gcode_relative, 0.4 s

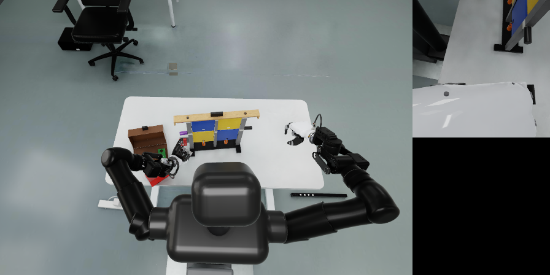R 400 -324 278, -3 50 -87, 98 18 7, 37, tips -54 109 197, -55 181 186, -64 128 153, -84 130 144, -104 131 134. L 454 181 97, 100 -1 -4, -4 -1 -100, 59, tips 39 112 194, 41 193 191, 56 130 159, 76 134 150, 96 137 141. Camera -93 30 1190, 47 2 -88, 3 -100 -1

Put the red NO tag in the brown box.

T1 G91 G1 X0.0 Y0.0 Z0.0 A0.0 B0.0 C0.0 S41.9
T2 G91 G1 X-11.5 Y-1.2 Z6.1 A-0.1 B0.0 C0.2 S14.8
